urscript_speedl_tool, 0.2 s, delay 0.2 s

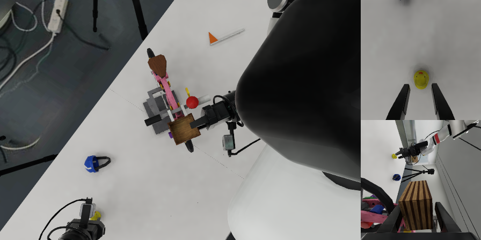R 39 671 91, -92 1 -39, -3 -100 6, 57. L -317 874 -225, 0 95 32, 100 3 -9, 41. Camera 928, 0 99 16, 100 0 0

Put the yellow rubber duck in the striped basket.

speedl(in_tool([-0.003, 0.003, 0.000, 0.00, 0.00, 0.00]), a=5) # right
rq_move(86) # right
speedl(in_tool([0.004, 0.004, 0.028, 0.00, 0.00, 0.00]), a=5) # left
rq_move(133) # left
